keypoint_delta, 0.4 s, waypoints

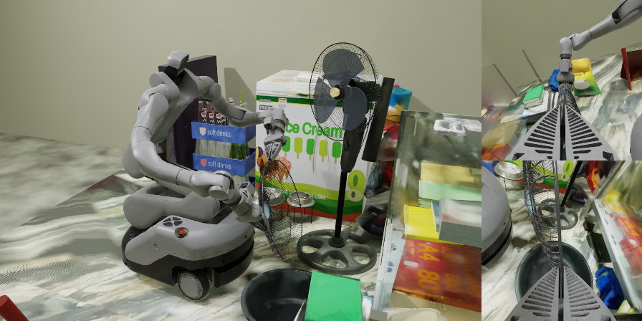R 97 818 1469, 49 75 45, 85 -31 -42, 5. L 131 628 1747, -19 32 -93, -88 37 30, 5. Base. Head 19 21. Camera 1312, 0 34 94, 100 0 0

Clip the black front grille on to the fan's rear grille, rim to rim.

R498502508503493507494500508 L509481494502496498494500500 B500500500
